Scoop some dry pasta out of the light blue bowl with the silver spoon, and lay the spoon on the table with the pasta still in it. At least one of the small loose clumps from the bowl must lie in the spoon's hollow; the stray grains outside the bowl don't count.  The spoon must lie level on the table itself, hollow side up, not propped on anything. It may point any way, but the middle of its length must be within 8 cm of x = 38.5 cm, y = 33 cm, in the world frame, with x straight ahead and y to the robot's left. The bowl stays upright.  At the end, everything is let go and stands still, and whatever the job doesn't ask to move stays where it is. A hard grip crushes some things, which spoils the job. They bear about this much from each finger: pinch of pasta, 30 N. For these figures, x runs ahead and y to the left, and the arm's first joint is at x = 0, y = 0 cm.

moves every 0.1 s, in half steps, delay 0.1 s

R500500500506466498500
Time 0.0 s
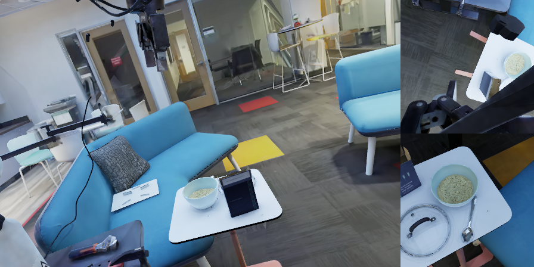C519 R470504391482598506461487591086e373438338

R500500500511432496500
R500500500519394494500
R501500497525370492500
R503500495526354490500
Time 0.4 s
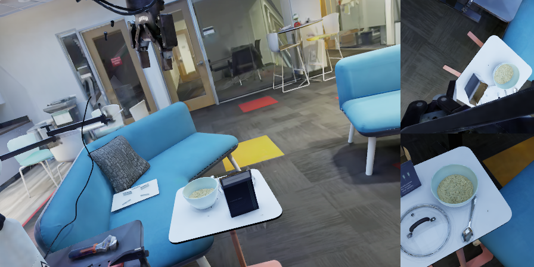C519 R470504391482598506432483571086e373438338

R504500494526348490500
R504500494526344490500
R504500494528342489500
R502514518518380492494
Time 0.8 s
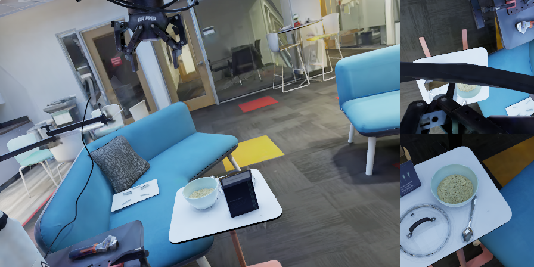C519 R470504391482598507402481502086e375438336

R499530542509420495494
R496544564499448498495
R502538552497470499500
R504548553495474497495
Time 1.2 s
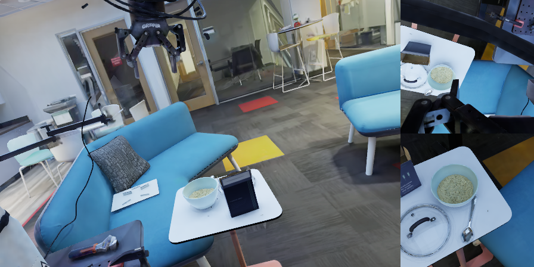C519 R468508397480598505410483460079e377438336

R506552553495474497495
R504560560495472497500
R505548549497478497500
R505552549497474497495
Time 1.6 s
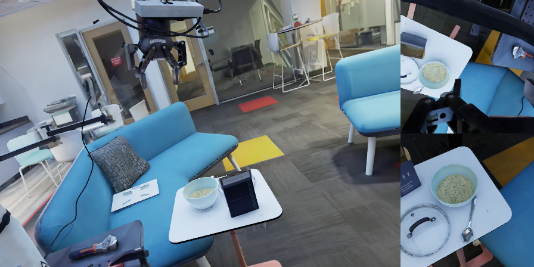C519 R467515406478598500415481450074e382438340

R506556551495472497500
R504562558495468497500
R506550546495474497500
R508552550494470496500
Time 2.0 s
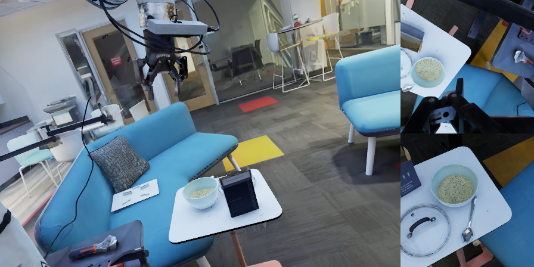C519 R465524414478597495423479440069e387438345

R509554554494468496500
R508556558494464496500
R508562565494462496491
R509566567492460496491
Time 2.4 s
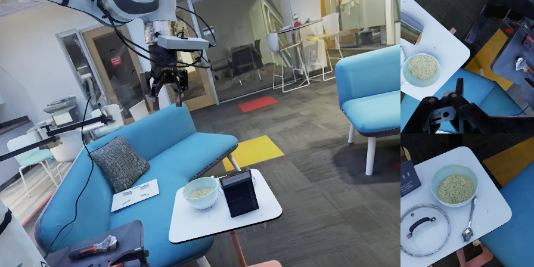C519 R464533421479597489432478430069e391439351

R511562561492462496493
R512562563492460496496
R511564566494458496500
R511556560495462497500
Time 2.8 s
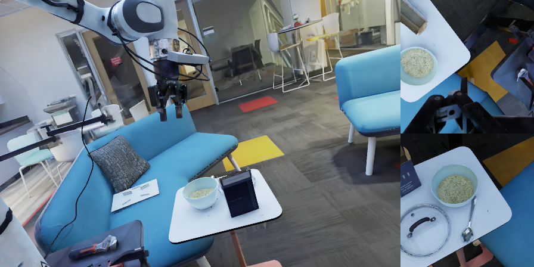C519 R462544431483597480448474418056e397442360

R511558561494462496496
R512560563494460496500
R512552557494464496500
R509558562494460496495
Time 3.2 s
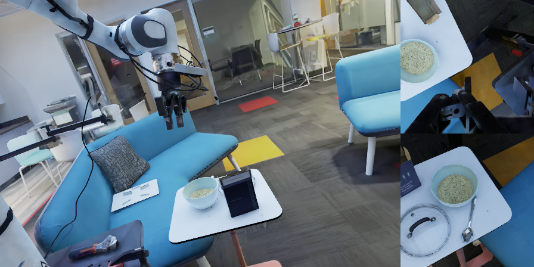C519 R462552438488596475462472412052e401445366

R510562564494458496495
R512554557496462495500
R509558560496462495500
R510560564496458493500
